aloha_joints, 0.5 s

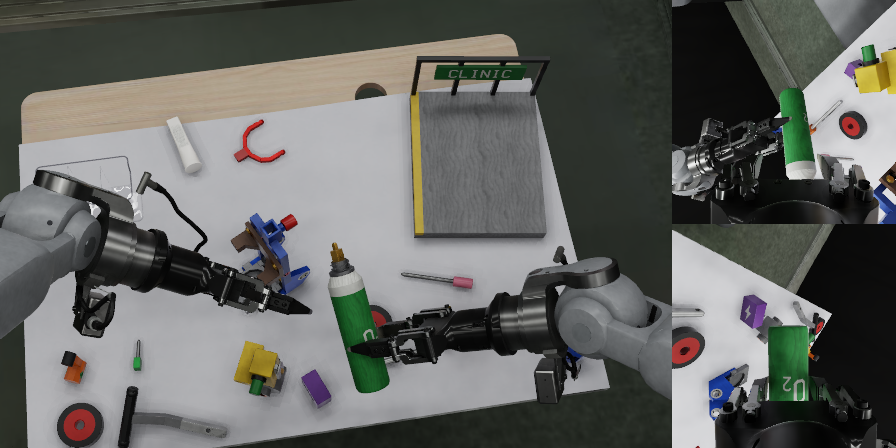R joints -2 19 -61 113 -78 24 18, 361 -42 151, 14 86 -49, -50 49 71, 44. L joints -62 -58 129 -95 53 -27 -53, 399 40 230, -22 -79 -57, 48 42 -77, 61. Camera 107 29 1270, 35 -5 -94, -14 -99 0
[-1.082, -1.004, 2.245, -1.656, 0.929, -0.465, -0.924, 0.69, -0.042, 0.326, -1.064, 1.978, -1.354, 0.421, 0.307, 0.50]

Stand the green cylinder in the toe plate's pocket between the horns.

[-1.092, -1.026, 2.271, -1.657, 0.914, -0.446, -0.938, 0.68, -0.040, 0.366, -1.069, 1.956, -1.468, 0.390, 0.433, 0.00]
